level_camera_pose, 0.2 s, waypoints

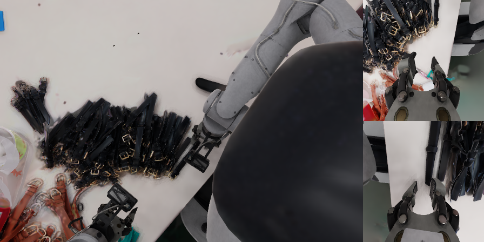R 68 914 64, -18 94 -29, -84 0 54, 33. L -151 788 -121, 31 86 40, 79 0 -61, 35. Camera 931, 0 99 15, 100 0 0
R517729266482594471416500554033 L462697220531586540579500439035

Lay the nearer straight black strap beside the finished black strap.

R516729265482594471416500554034 L462697220530586540579500439036
